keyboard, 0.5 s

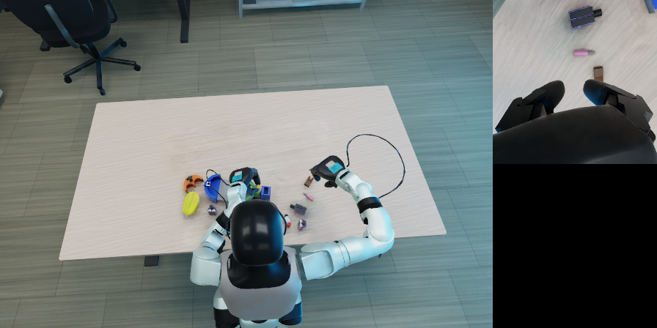R 254 930 425, 0 100 0, -75 0 66, 21, tips -11 67 126, -10 96 123, -47 42 56. L 18 984 431, 55 83 -6, 17 -4 98, 12, tips 9 71 124, 9 90 127, 46 40 54. Camera 1105, -2 88 47, 100 2 0

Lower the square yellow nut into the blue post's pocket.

R> z5 L> d17 f5 w5 k2 q2 l4 x12
